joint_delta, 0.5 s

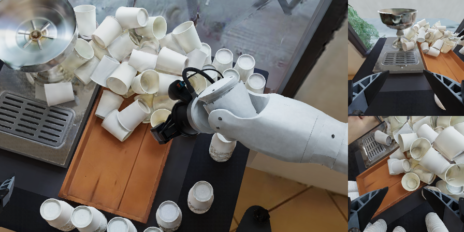R joints -11 -53 -3 -98 115 44 -29, 450 13 126, 24 44 -86, 62 -76 -22, 80. L joints 102 -73 -140 -114 18 38 -83, 352 398 152, 74 -32 -59, -39 -92 2, 80. Camera 114 24 1061, 36 -2 -93, -6 -100 0

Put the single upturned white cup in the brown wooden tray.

R658447342556622501427500
